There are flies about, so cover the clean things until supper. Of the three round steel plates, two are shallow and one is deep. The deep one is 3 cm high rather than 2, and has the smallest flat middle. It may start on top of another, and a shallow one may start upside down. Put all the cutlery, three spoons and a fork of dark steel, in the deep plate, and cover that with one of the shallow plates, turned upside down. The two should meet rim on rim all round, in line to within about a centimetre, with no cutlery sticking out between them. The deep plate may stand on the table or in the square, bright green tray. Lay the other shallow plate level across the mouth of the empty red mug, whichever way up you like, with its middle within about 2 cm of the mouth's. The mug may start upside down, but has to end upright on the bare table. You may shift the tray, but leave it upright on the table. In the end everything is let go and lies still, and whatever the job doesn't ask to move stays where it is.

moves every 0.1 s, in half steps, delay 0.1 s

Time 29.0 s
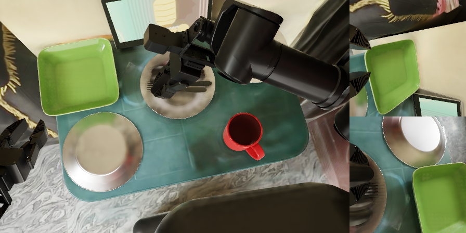C575 R486680319448583480493519598023e585626287 L417663294509558581600497492035e387570186

hold
hold
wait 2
R502512500501498492490
R504524501502496486490
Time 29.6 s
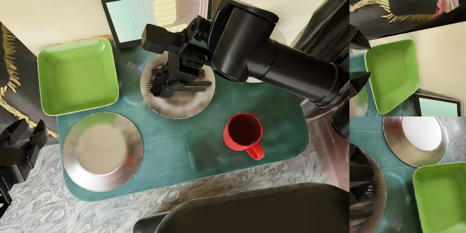C575 R486681319450584480493519598023e584625288 L417663294509558581600497492035e387570186

R502524500502498490490
R502518500
R502510500500500498514
R500506498500500500513
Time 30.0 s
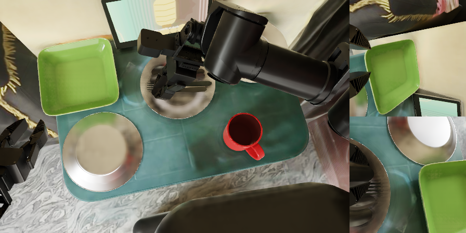C575 R487685319455587480493519598024e582625289 L417663294509558581600497492035e387570186

R500502500500500500511
R500500502500500500505
hold
hold
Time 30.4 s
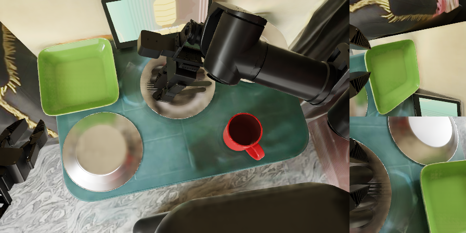C575 R487685319455587480493519598035e581624289 L417663294509558581600497492035e387570186

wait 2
R504476501
R510452504
R545454510520496501500
R581472514538494502500
